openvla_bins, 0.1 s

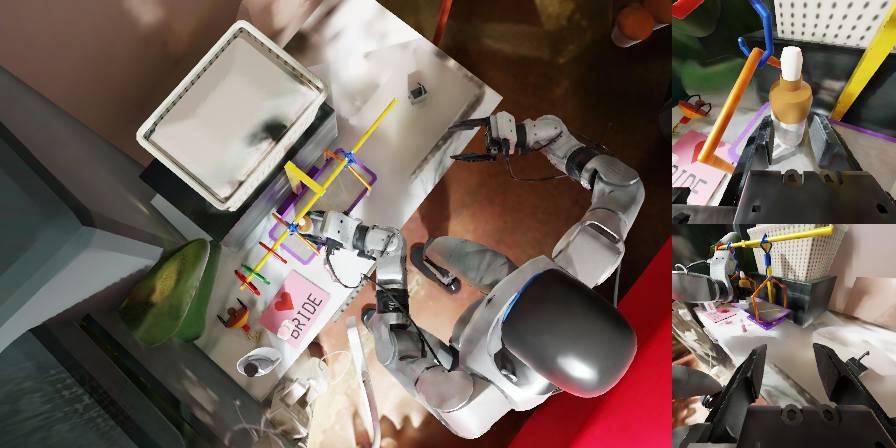R 231 -158 1075, -98 8 17, -6 -99 15, 50. L -61 1 1076, -92 -21 32, 26 -95 14, 32. Camera 1170, 0 -14 -99

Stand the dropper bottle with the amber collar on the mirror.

128 128 128 128 128 128 156 128 128 129 128 128 128 0
